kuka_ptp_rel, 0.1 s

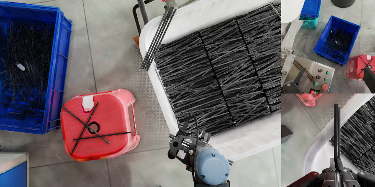R joints -107 -131 -149 10 90 -63, 258 -438 533, -1 0 -100, 71 -70 0, 5. L joints -46 -54 -110 -83 70 41, 381 273 1125, 50 0 -87, -3 -100 -1, 88. Camera 460 -351 1596, 2 2 -100, -34 -94 -2

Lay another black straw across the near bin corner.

R: PTP_REL {A1 0.05, A2 0.97, A3 -0.16, A4 -0.81, A5 0.00, A6 0.06}
R: GRIP(20.3)
